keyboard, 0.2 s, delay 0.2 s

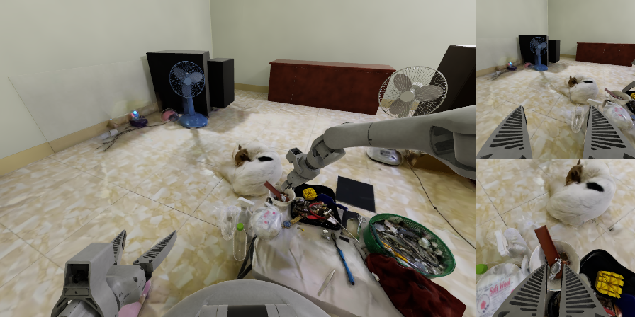R 224 595 664, -16 88 44, 89 -6 45, 27. L -224 431 300, 2 34 94, 100 -2 -1, 119. Base. Camera 711, 0 55 84, 100 0 0

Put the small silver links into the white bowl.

R> d5 f4 s4 q1 l1 x1
